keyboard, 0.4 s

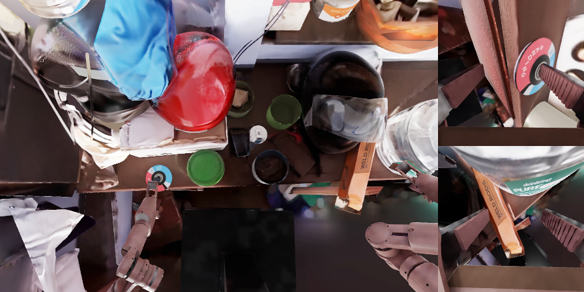R 545 812 37, 1 95 32, 73 21 -65, 81. L -216 961 -3, 4 83 55, 6 -55 83, 81. Camera 947, 0 99 15, 100 0 0

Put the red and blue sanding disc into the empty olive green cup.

L> a1 f1 s7
